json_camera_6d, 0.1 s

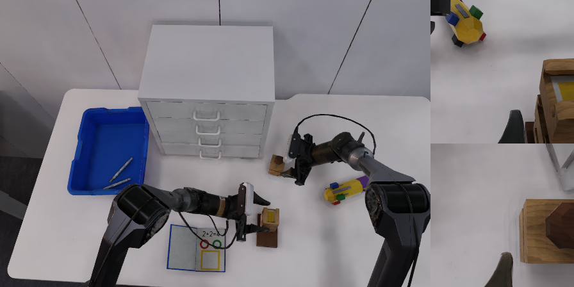R 228 63 1020, -50 25 83, 28 -86 43, 70. L 143 210 931, 93 24 29, -9 89 -46, 69. Camera 1014, -4 -46 -89
{"right": {"position": [0.228, 0.063, 1.020], "rotation": [-0.817, -0.451, -0.359, 0.284, -0.857, 0.429], "gripper": 0.070}, "left": {"position": [0.143, 0.210, 0.931], "rotation": [0.366, -0.395, -0.843, -0.093, 0.886, -0.455], "gripper": 0.069}}

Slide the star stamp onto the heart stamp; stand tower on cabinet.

{"right": {"position": [0.218, 0.068, 1.032], "rotation": [-0.818, -0.451, -0.357, 0.286, -0.857, 0.429], "gripper": 0.071}, "left": {"position": [0.145, 0.213, 0.929], "rotation": [0.365, -0.394, -0.843, -0.094, 0.886, -0.455], "gripper": 0.028}}
